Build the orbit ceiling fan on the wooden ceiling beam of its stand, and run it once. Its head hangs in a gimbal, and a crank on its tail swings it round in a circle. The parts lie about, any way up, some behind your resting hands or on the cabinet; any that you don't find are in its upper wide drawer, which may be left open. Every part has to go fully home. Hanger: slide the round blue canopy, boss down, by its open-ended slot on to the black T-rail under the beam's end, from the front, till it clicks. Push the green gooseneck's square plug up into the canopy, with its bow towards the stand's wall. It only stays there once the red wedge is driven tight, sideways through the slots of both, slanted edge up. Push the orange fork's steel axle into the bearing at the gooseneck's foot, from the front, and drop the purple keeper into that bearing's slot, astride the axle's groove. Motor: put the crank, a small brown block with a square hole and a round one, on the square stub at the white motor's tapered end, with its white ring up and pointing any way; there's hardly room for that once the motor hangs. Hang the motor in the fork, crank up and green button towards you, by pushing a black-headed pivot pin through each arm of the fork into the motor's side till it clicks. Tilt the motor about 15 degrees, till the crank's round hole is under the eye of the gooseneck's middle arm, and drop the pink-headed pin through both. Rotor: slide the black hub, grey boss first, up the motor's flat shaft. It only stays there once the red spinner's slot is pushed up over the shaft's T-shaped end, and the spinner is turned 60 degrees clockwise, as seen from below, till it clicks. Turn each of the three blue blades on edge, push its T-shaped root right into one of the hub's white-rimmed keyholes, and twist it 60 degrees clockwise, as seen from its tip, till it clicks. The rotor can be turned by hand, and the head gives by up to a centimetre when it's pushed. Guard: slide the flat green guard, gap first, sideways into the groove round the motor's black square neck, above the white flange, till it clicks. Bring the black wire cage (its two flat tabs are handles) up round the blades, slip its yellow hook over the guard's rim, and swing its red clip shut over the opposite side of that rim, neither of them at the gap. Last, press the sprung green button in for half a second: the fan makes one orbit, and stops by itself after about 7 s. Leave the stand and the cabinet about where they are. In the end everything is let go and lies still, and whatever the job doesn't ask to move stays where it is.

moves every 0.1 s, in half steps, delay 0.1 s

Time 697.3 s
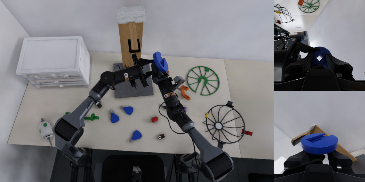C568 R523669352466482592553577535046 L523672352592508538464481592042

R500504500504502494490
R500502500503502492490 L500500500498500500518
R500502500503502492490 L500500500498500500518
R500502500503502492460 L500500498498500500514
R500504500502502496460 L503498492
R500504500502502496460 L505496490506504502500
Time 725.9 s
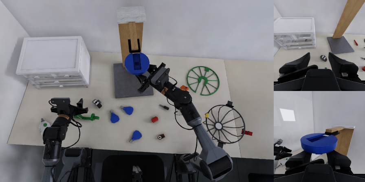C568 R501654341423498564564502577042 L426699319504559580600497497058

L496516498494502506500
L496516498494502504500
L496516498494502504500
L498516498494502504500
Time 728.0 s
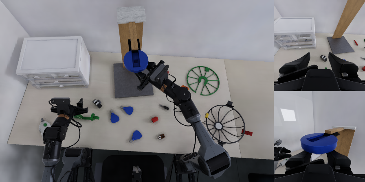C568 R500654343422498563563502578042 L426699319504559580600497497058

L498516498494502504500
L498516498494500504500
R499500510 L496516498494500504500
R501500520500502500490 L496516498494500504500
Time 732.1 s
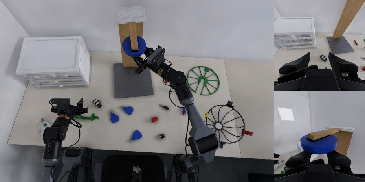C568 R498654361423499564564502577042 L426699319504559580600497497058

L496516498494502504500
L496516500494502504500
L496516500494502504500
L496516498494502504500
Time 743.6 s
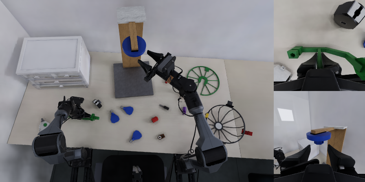C568 R508654354424498565565502576054 L416759311500600498598499481010

L500478498
L499480508506498502492
L499480512508498501492
L499480512508496501492
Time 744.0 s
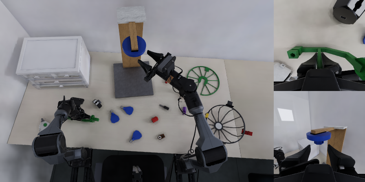C568 R508654354424498565565502576054 L416759309501600495598499481010

L499482512508496501492
L499482512508496501492
L499482512506498502492
L499484512506498500492
L499484512506498500492
L501484512506496500492
L501484512506498502492
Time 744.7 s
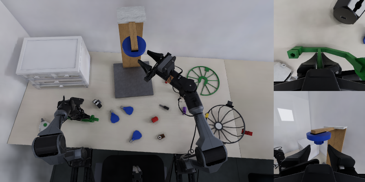C568 R508654354424498565565502576054 L415759309500600495598499481010

L501484512506498502492
L501484512506498502492
L501484512506496500492
L501484512506496500492
L501484512508498500492
L501484512506498502492
L501484512506498502492
L501484512506496502492
L501484512506496500492
L501484512506496500492
L501484512506496500492
L501484512506498502492
L501484512506498502492
L501484512506498502492
L501484512506496500492
L501484512506496500492
L501484512506496500492
L501484512506498502492
L501484512506498502492
L501486510506498500492
L500486508506496500492
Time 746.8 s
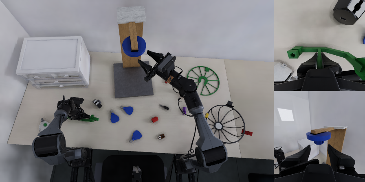C568 R508654354424498565565502576054 L415758309500600496598499481010

L500486508506498500492
L500488508
L500488508
L500488508
R524520493504514494500 L502466508506494500492
R545540487505528488500 L502444508508492500492
R541536489505526490500 L502450508508492500492
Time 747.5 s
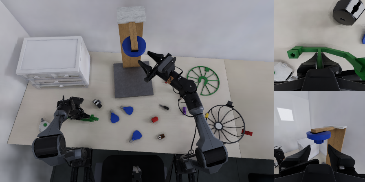C568 R510657353427499568568500573054 L415755310500600497598499481010

R547536487503528488500 L504456508510482495492
R553542483501528486500 L509462509514474493492
R553542481499528484500 L509462511516472493492
R563542482499530486500 L509462513517468491492
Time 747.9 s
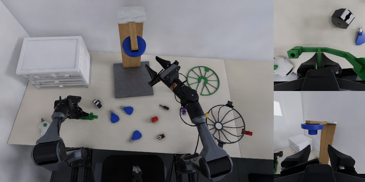C568 R519663351439504579579494561054 L416750310502600501599498490010

R571538484499534486500 L511460513519464489492
R565534486499530488500 L511464513519466491492
R571526486497532490500 L511462511519466489492
R579522485498534492500 L511462511519464487492
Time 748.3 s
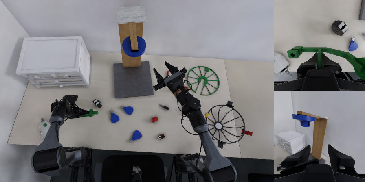C568 R529668349452507587587489549054 L417746311505599509600495504010

R573518487500532494500 L511466509517468489492
R581514489498534494500 L513466511517470487492
R587512489498536496500 L515464515519470485492
R583508487498534498500 L515466515519472485492
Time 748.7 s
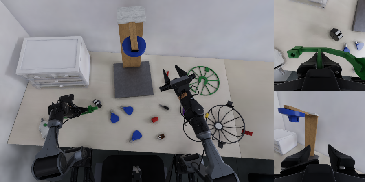C568 R542670347471509595594487530054 L418741313509598519597487520010

R585510481496534498500 L519464523521474485492
R585514477496534498500 L522464533523476485492
R585516475496534500500 L520462539523476487492
R584522469492534500500 L523458551527478486492
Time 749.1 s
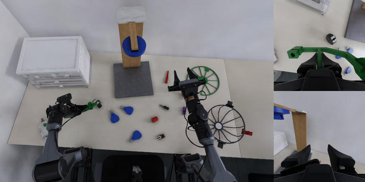C568 R554670345486511598598487515054 L420738315513596526593480529010

R584528463488534499500 L526454559529480486492
R580532459486532499500 L526448564531482486492
R571544453480528499500 L529446574535484486492
R563554448476524500500 L533444582535486486492
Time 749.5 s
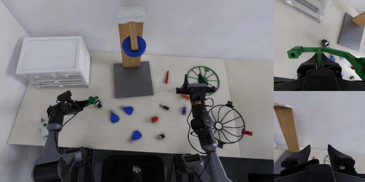C568 R567673340504516599599489498054 L424734322516592537589470535010

R555560446472520500500 L533446584535488486492
R541568443470516502500 L536446588535490486492
R528570442468510502500 L538444588535490484492
R520572441468506504500 L540442590535490484492
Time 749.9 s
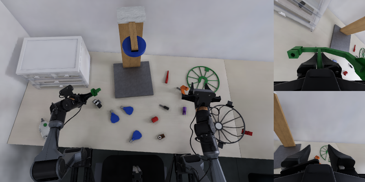C568 R576683330515532594599490488054 L430728335521583552585458533010

R513554455476504501500 L528452570527492488492
R501554456476498503500 L530450568527490486492
R493556452474494506500 L537444572529490484492
R487564445470492506500 L545438579533488482492
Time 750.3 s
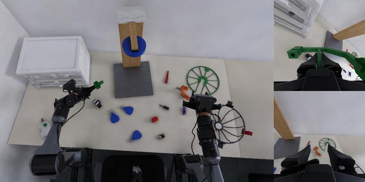C568 R577691323514545588599491488054 L436724344524576561582450530010

R487552455478494505500 L534444564527490484492
R481548457480490505500 L534442564527488484492
R473548454478486505500 L538438566529488482492
R465552448476480507500 L547432575531486478492
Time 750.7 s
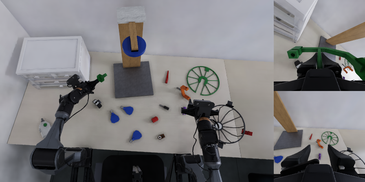C568 R574697317509554583600494493054 L441720353526568569578443527010

R473542458482484505500 L534438560527488482492
R484528475490490503500 L536436558527486480492
R493516488494496500500 L540434562529484478492
R500510492 L548428567530482474492
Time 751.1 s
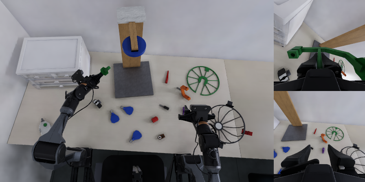C568 R570702311500561579600498501054 L449714363528557577571433523010

R502508494 L533438550525484480492
R502506494 L535436548525484478492
R502506496 L543432549527484476492
R502506496 L549428553530482472492
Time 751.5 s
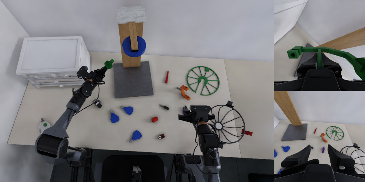C568 R570703311500562578600498501054 L457709370528547584563425521010

R502504496 L555424551532482468492
R502504496 L559422546532482466492
R502504496 L555424539530486470492
R502504496 L558424532532484468492
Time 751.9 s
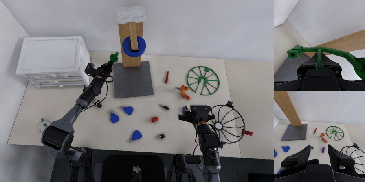C568 R570703311500562578600498501054 L467704378527533590550415517010

R502504496 L562424530532478462492
R500504496 L548432523526480466492
R500504496 L547438515526478466492
R500504496 L555440511528474462492
